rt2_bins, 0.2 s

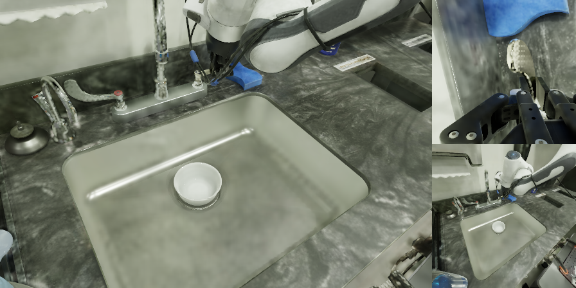R 783 145 63, 41 -21 -89, -87 20 -45, 15. Camera 263 551 455, 54 -46 -71, -57 -81 9

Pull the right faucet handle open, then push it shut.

0 123 130 128 131 126 102 255
